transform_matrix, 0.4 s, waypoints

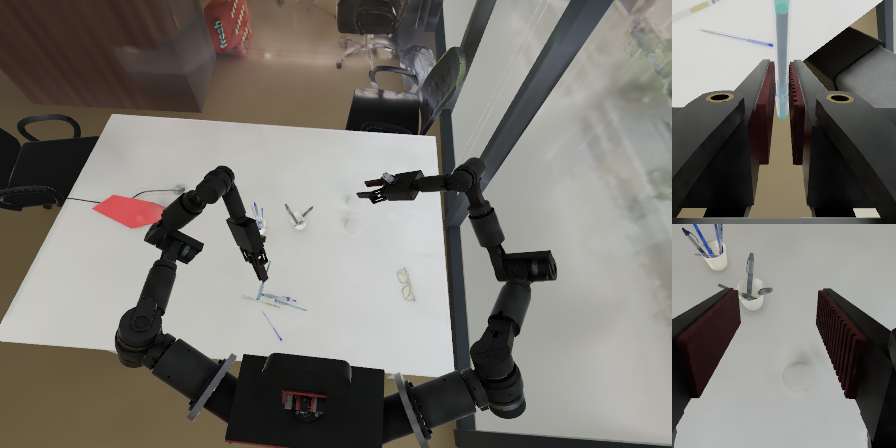R 609 -88 362, 31 68 -67, 91 -43 -1, 47. L 287 213 288, -43 -24 -87, -40 -81 42, 8. Camera -91 -42 1367, 48 3 -88, 10 -99 2
right matrix: 0.292 0.905 0.309 0.609 0.602 -0.425 0.676 -0.088 0.743 -0.012 -0.669 0.362; gripper: 0.047
left matrix: 0.808 -0.402 -0.431 0.287 -0.533 -0.811 -0.241 0.213 -0.253 0.425 -0.869 0.288; gripper: 0.008

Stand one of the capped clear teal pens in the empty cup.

right matrix: 0.294 0.905 0.308 0.611 0.603 -0.426 0.674 -0.090 0.741 -0.012 -0.671 0.364; gripper: 0.049
left matrix: 0.813 -0.562 -0.154 0.396 -0.542 -0.634 -0.551 0.186 0.212 0.532 -0.820 0.272; gripper: 0.003
